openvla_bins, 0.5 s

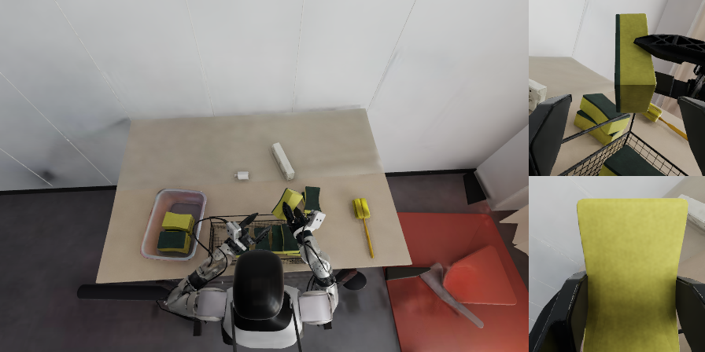R 88 105 978, -35 -75 56, 66 23 72, 51. L -8 155 969, 74 -65 18, 59 49 -64, 69. Camera 1110, -2 -50 -86

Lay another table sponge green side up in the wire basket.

120 121 128 127 121 132 112 128 128 128 128 128 128 216
